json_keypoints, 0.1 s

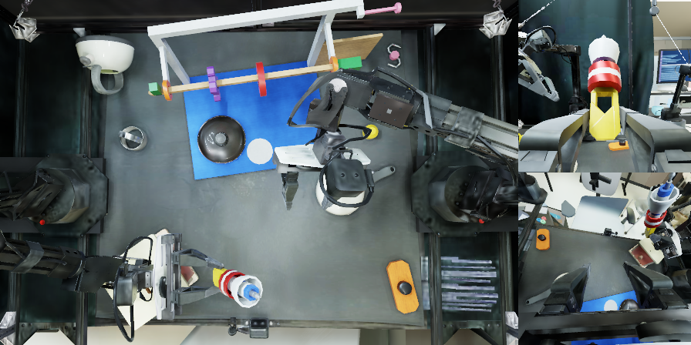R -16 -89 257, -82 13 -56, 0 97 23, 62. L -147 70 245, 0 -94 34, -100 0 -1, 32. Camera 3 -10 870, 6 1 -100, 0 -100 -1
{"right": {"points": [81.7, -105.0, 324.6, -16.0, -129.0, 247.4, -16.3, -49.1, 266.7]}, "left": {"points": [-146.2, 182.5, 203.1, -172.4, 69.8, 244.3, -120.7, 69.8, 244.7]}}

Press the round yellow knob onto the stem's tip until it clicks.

{"right": {"points": [88.4, -127.4, 313.1, -2.5, -150.6, 227.7, -0.3, -69.6, 243.1]}, "left": {"points": [-146.3, 182.4, 203.0, -166.5, 69.8, 244.4, -126.5, 69.9, 244.7]}}
